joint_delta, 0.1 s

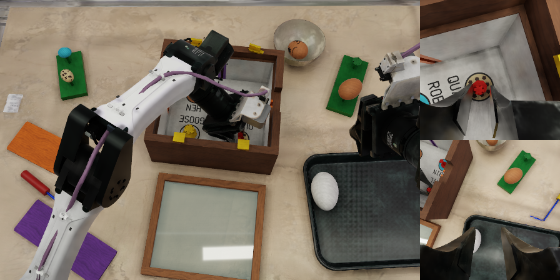R joints 3 61 54 -34 -9 -8, 304 -271 202, 74 18 -65, 25 -97 1, 40. L joints -34 145 125 -63 47 77, 364 -61 37, -34 -66 -67, -90 43 4, 25. Camera 0 2 855, 40 0 -92, -1 -100 0

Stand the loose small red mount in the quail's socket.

R500500500500500500501 L501480528465500498501
